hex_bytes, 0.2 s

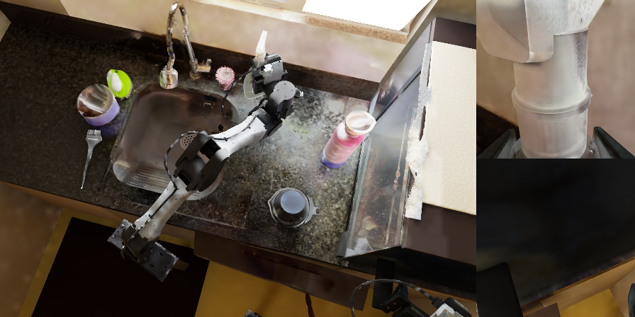R 389 820 -32, 46 57 68, 81 4 -59, 98. L 66 941 644, -35 -1 94, 94 -3 35, 46. Camera 1118, 0 94 33, 100 0 0

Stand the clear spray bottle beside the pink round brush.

8008008008008008000007C17FF81682280A809B29
